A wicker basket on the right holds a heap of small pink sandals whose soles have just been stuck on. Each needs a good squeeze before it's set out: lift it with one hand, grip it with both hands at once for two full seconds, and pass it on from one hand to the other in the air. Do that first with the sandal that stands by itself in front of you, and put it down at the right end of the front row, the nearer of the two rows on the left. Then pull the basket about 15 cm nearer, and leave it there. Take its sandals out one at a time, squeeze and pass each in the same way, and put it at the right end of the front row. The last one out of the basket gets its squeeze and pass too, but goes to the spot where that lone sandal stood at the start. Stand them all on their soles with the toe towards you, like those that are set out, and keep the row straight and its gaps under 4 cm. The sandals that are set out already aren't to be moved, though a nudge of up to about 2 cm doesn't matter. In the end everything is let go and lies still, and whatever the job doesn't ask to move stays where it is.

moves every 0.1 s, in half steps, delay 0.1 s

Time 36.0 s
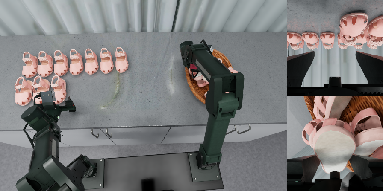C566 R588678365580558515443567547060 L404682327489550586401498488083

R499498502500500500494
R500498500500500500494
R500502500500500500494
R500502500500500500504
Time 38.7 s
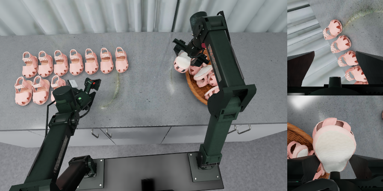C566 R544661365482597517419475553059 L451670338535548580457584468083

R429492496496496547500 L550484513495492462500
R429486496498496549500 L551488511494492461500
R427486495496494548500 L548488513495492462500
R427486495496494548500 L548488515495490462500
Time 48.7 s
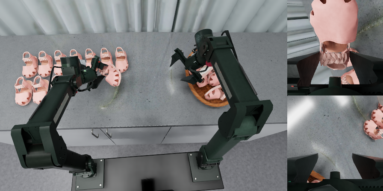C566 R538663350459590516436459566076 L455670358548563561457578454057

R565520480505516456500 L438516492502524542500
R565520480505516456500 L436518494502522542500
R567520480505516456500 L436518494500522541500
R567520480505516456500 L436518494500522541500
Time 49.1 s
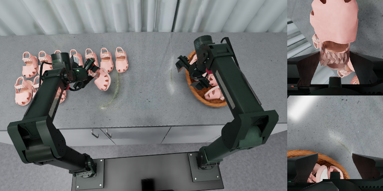C566 R548667345485597520433475570076 L443674357539574556433564462057

R567518480505516456500 L437518494500522541500
R567518480506516454500 L436520494500522541500
R569518483508516454500 L437520494502524542500
R569518483508516454500 L435520496502522542500
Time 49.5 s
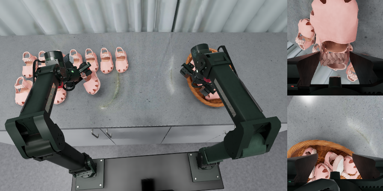C566 R559672340512597523435491575076 L431677356525582551415544472057

R568516485507516456500 L437520496500522539500
R566516484507518456500 L438520498500522539500
R546506491506512470500 L463512499499516527500
R541504494507510473500 L468512502502514523500
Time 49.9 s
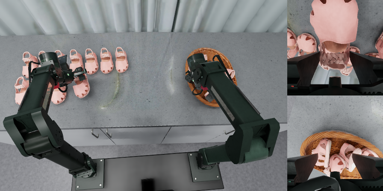C566 R569676337537590523440504580076 L420682355511587548404522483057

R541508494507510473500 L468516502503512521500
R539508494505510472500 L469518500501510521500
R534506496504508476500 L478520498500510516500
R529506499505508481500 L484518500500508515500
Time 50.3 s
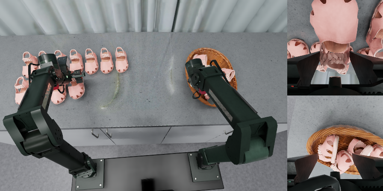C566 R575678336550584523445510583076 L415684355503587549401509490057

R525504498504506485500 L485516500501506513500
R523502498504506485500 L487514501499506510500
R519500499503504488500 L493510502500504506500
R518500501501504488500 L496512499
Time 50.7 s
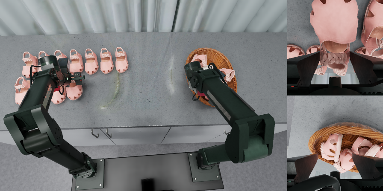C566 R578680335556580523447513584076 L412687355498587549400501494057

R518502501501504488500 L498514499
R518504501501506488500 L498516499499502502500
R516500500503504490500 L500512500
R513498499502504492500 L500506500
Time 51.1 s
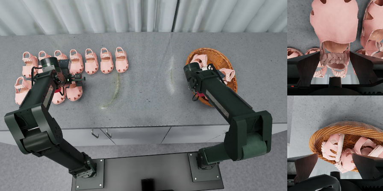C566 R579682336559578522449515585076 L412689355497587549400500495057

R511494499502502494500
R509494498
R509494498
R509494498
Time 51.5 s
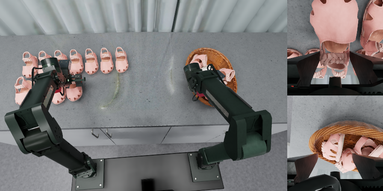C566 R580682336560577522449515585076 L411690355497587549400499495057

R506496500
R504498499
hold
hold
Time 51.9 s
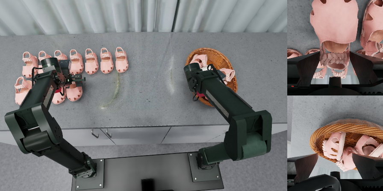C566 R580681336561576522450516585076 L411690355497587549400499495057

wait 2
R509514504 L501504502
R520526509 L499510504502500501500
R529538516502498501500 L499514504504502501500
R528540520 L497514503
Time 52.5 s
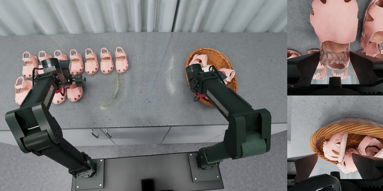C566 R584685336562575521451516586076 L412691355497587549400499496057

R514528516 L497508503
R511526515 L498506501
R511526513503498503500 L498506501
R513528514 L498508501
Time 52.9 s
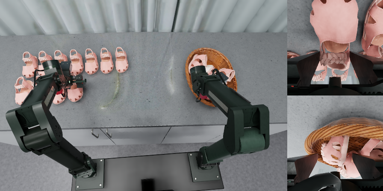C566 R588690338563575522451516586076 L411693356497587550400499496057

R509522515 L498506499
R505520512 L498506499
R504518509 L498504499
R504516509 L499504502
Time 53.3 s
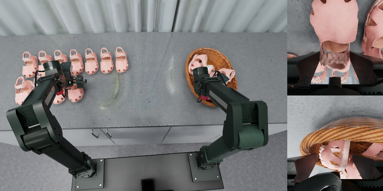C566 R591693339563574523451515586076 L411695356497587550400499497057

R500512508
R500512506501496504494 L498502499
R500514506501496504494 L498502499
R500512506501496504495 L498502499
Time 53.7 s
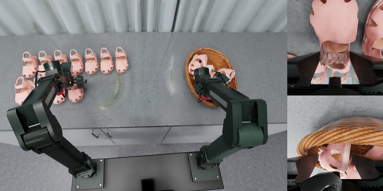C566 R592695340563574523451515586072 L411695356497587550400499496057

R496508507501498502488 L500502500502500501514
R495506505501498502488 L500502500502500501513
R495504505501498502488 L500500500500500500509
R497502505501498502488
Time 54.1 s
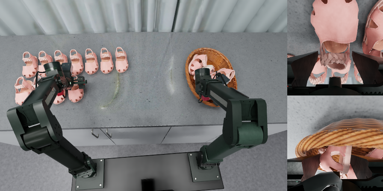C566 R593696340562575523450515586058 L411696356497586551400499496069

R495502505501498502488
R495502505501498502488
R497502503499500502488
R498502501499500502494
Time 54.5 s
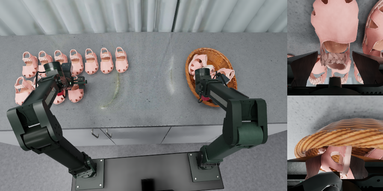C566 R592696340562575524450514586051 L411696356497586550400499496069

R498502501499500502494
R498502501499500502494
R498502501499500502504
hold
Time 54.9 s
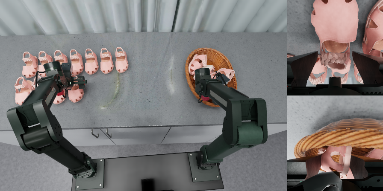C566 R592696340562575524450514585051 L411696356497586550400499496069

hold
hold
R493476494 L499480487
R490452489 L500460475501498498500
R488430484499500502500 L510456476499492487500
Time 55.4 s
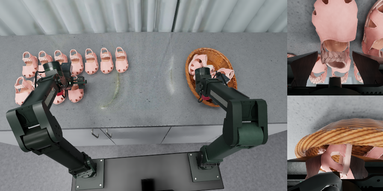C566 R591695340560576524450513585051 L411693354497586550400499496069

R489420485499504502500 L520468478496486476500
R494432484 L523480483494486476500
R484438490497508512500 L529478485493482471500
R472438495496514524500 L537474485492478467500
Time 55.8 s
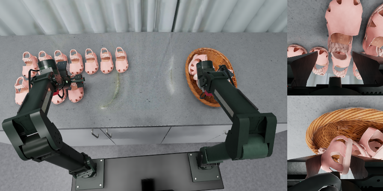C566 R588682339557579524450510586051 L414687351504587549401510489069

R462440503496518530500 L547474485494476461500
R460454502493518533500 L551474488494476461500
R458466503493518533500 L551476488492476461514
R455468507493518533500 L550474490491476463514
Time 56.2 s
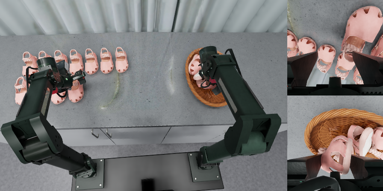C566 R580671342540590518457501590051 L422682349517587547408531475072

R454472511493518533500 L552476491491476463509
R453474513495518536500 L552476491493476463500
R453478513495518536500 L552476491494476461500
R453478515495520536500 L552478491492476461500
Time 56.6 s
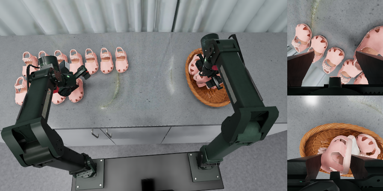C566 R569666346518598513467493594051 L432676348530583547423550461083

R452482517493518535500 L554482489489476462500
R452482517493518535500 L554482489489476462500
R452484517493518535500 L554480491491476463500
R452484518495518536500 L553480495491476463500
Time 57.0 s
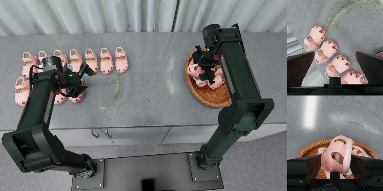C566 R559662351493599511480488597051 L442672347542577548443564449083

R451486520495518536500 L552480497493476463500
R451488522495518536500 L550480497493474463500
R449488522495518536500 L550480497493474463500
R449488522495518536500 L550480499493476463500
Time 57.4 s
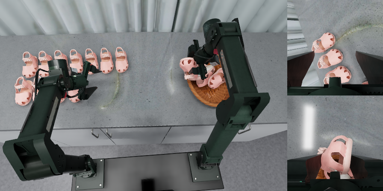C566 R549659356470595510494487599051 L452668345552568552467572439083

R448486524495518536500 L550480499493476463500
R448486526497518536500 L549480500493476463500
R446486525497518536500 L549478500493476463500
R446488525497518536500 L547478502493476465500
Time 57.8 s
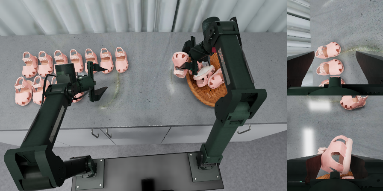C566 R539657361449585513509490599051 L461664345558558557493574433083

R444488523494518538500 L547478504493476465500
R444488523494518538500 L546480506493474465500
R445484521496518538500 L546482506493474465500
R445480521498518539500 L544480507493474463500
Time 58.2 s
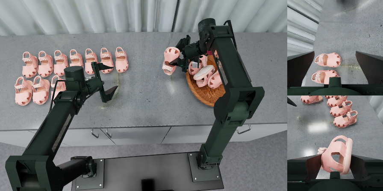C566 R529655365431571517521497598051 L471660344562547563518569430083

R447478519499518537500 L543480509493474463500
R448480517499518537500 L545480510495472464500
R451480512499518535500 L544482513495472464500
R454478511500516533500 L544482515493472463500
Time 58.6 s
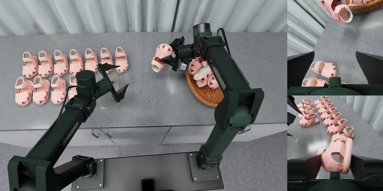C566 R519653367419553525532505595051 L481657345562536569542559431083

R473482509501510521500 L524488512496480476500
R478484505500508516500 L519490513495482478500
R479488501500508516500 L521494514495482478500
R481488501500508515500 L522496512497486481500
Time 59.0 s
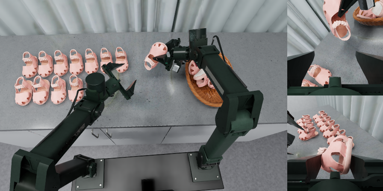C566 R513651368414542530537510592051 L488655347559528575559549435083

R482486497501506513500 L515498512498488483500
R486488496501506511500 L513500514499488487500
R490490497502504509500 L512500511499490489500
R490492497502504507500 L510500511499490489500
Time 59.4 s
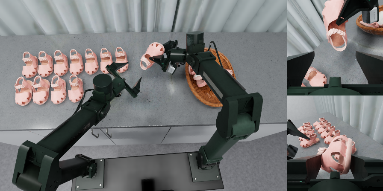C566 R510650367412535532539514591051 L492654349557524578567542438083

R494494498 L504498509500492494500
R495494497501504502500 L503498511500494494500
R495494495501504504500 L505498514500494494500
R495494495 L507498512500494494500
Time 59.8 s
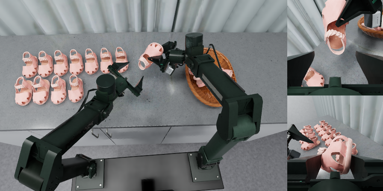C566 R508649366411532533539515591051 L493655351556523580570538440083

R496496499 L502496509
R499496502 L498496506
R503500503 L497496503
R503500503 L497498503
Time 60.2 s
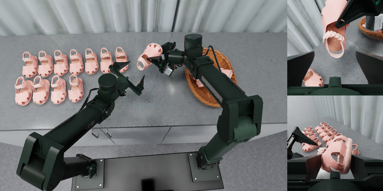C566 R507648365411531533539516591051 L494655352555522580572536441083

R503500503 L497496503
R503498503 L497496503
hold
hold
hold
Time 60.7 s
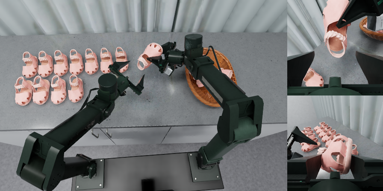C566 R507648365411531534540515590051 L494655352554522581573536442083

hold
L512506516
L525510531
L529512539
L524510533
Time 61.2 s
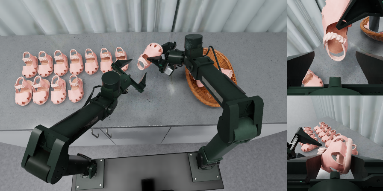C566 R507648365411531534540515590051 L497656356554522581573536441083

L520508528
L517506523
L514506518
L511506513
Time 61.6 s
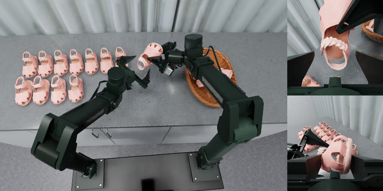C566 R507648365411531534540515590051 L501657361554522581573536442083

L509506513
L508504510
L508504510499500502494
L508506510499500502494
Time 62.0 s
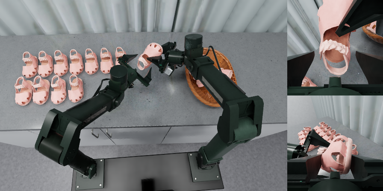C566 R507648365411531534540515590051 L502658364554521581573536442082

L506508510498500501488
L503508503498500501488
L502506501498500501488
L502506501498500501488
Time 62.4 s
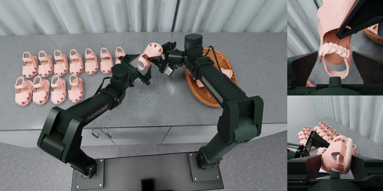C566 R507648365411531534540515590050 L503658365554521581573537442068

L500506500498500501488
L500508500498500501488
L498508499498500499488
L498506499500500500488
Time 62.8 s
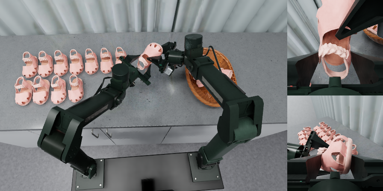C566 R507648365412531535541515590050 L504658365554522581573537442059

L500506500500500500494
L498504499499500502494
L499504498499500502494
L499504498499500502504
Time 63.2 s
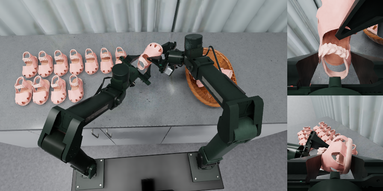C566 R507648365412531535541515590050 L504658365554521581573537442059

L498504499
L498504499
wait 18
R500500500500500500524
R500500500500500500524
R499500502500500500515
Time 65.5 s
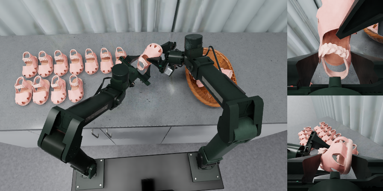C566 R507648365411531534539515591065 L503659365554523581572537441059

R502506507 L506484502
R502506507 L506482502505502495500
R503508505 L506482502505500495500
R503508505 L504486501
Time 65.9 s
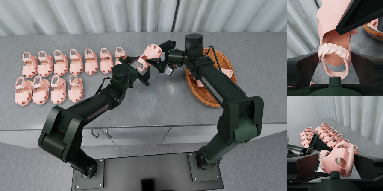C566 R507647365411530533539515591073 L503660365554524581572537441059

R517502498 L492494500502508507500
R529496491 L478502498502516515500
R546488483501500496500 L466508495502526523500
R550486474503496495500 L461514492501532529500
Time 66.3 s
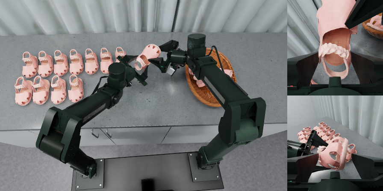C566 R511647365412531535541515590073 L500660365557525578567541438059

R553496472506494485500 L459516489502536532500
R550504476509490480500 L459518489502536532500
R549510478513488474500 L460520488502538532500
R547516477513488472500 L460522488502538533500
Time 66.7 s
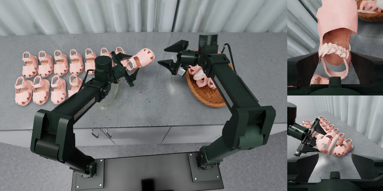C566 R521646361414538534540507592073 L491662365566536567546551427059

R547520479514488471510 L458524487500536533500
R548524482516490469510 L458524485500536531500
R550526482516490469506 L458524485500536531500
R550528484517488467500 L460524486500536531500
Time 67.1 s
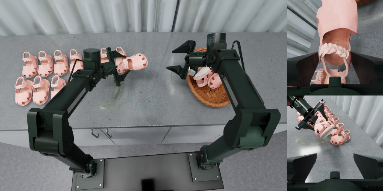C566 R530649358420550533534492594082 L483664364570549553519559421059

R550526484517488467500 L459524483501536529500
R550528484517488465500 L459524483501536529500
R549530486517488465500 L457524483499536529500
R549528486517488465500 L459524483499536529500
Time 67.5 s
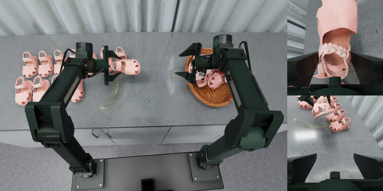C566 R538654356429562533524477594083 L474668364569561539491560421059

R549530486517488465500 L455524482498536531500
R550532484515488465500 L453526482500536533500
R549534486515488467500 L453526482500536533500
R549534486515488467500 L453526482498536531500
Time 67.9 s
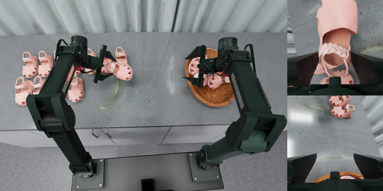C566 R547659354440572536512464592083 L466671363562574526464557426059

R549534488517488465500 L451526483498536531500
R550530490518488463500 L451526483498536531500
R550530492520490464500 L451526483498536532500
R550532492517490465500 L453526482496536532500
